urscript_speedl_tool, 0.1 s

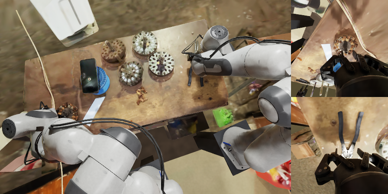R 297 1095 381, 2 100 -2, -100 2 4, 80. L -440 1040 82, 11 97 23, -87 -1 49, 43. Camera 1133, 0 99 16, 100 0 0

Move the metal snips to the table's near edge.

speedl(in_tool([-0.001, 0.001, 0.034, 0.00, 0.00, 0.00]), a=5) # right
rq_move(24) # right
speedl(in_tool([-0.025, -0.008, -0.074, -0.03, -0.03, -0.03]), a=5) # left
rq_move(132) # left
